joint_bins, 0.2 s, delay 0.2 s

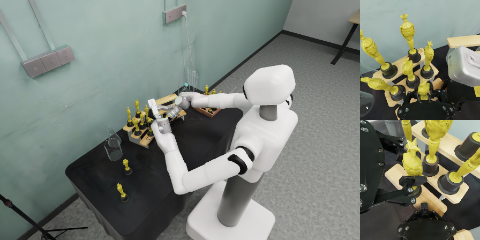R joints 62 6 -67 -41 37 31 28, 625 60 71, 40 59 -70, 83 -55 0, 0. L joints -40 26 37 -86 -51 49 17, 634 112 162, 78 -27 -56, -36 -93 -5, 28. Camera -118 752 1115, 45 -57 -69, -78 -62 0

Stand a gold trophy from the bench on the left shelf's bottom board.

128 128 128 127 128 128 128 0 127 130 131 128 125 126 129 176
